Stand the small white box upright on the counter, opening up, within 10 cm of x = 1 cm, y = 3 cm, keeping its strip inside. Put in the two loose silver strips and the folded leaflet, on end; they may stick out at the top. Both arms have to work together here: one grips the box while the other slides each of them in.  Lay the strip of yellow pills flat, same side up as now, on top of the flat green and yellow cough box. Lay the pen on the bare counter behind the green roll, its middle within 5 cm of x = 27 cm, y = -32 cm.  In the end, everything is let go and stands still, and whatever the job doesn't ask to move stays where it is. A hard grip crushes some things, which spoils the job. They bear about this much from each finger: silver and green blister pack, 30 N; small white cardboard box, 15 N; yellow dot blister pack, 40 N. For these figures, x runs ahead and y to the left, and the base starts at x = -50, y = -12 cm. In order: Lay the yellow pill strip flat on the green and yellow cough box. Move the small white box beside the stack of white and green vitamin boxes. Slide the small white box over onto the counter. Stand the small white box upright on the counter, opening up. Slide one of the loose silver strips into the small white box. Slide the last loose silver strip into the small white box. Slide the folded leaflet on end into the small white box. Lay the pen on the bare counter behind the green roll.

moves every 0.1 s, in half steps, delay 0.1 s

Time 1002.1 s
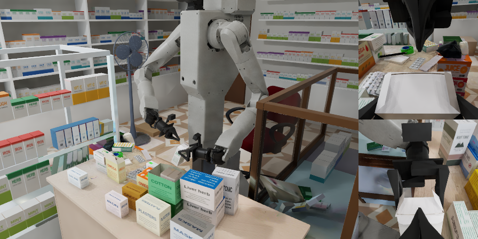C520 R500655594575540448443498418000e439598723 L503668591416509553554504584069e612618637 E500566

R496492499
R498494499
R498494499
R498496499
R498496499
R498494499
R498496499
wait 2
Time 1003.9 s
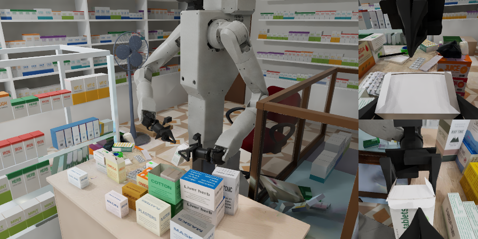C520 R495661594574540446442497418000e440599723 L503668591416509553554504584069e612618637 E500566

R512528503
R509522504
R505518503
R506516502
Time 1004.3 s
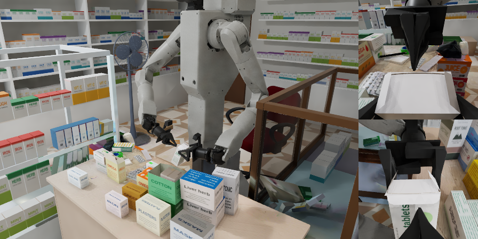C520 R496664594575539446443496418000e441600722 L503668591416509553554504584069e612618637 E500566

R512516500
R513514502
R516512501
R516510498
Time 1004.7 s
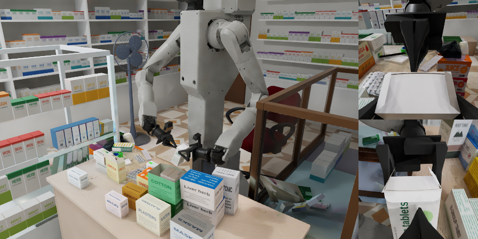C520 R497666593575539446443497418000e442601721 L503668591416509553554504584069e612618637 E500566

R512508500
R511504502
R507504504
R507504504
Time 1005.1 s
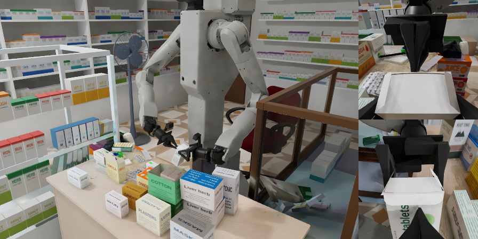C520 R498667593575539447443497418000e443601720 L503668591416509553554504584069e612618637 E500566

R505504503
R507504504
R505502503
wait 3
R504502501
R507502500
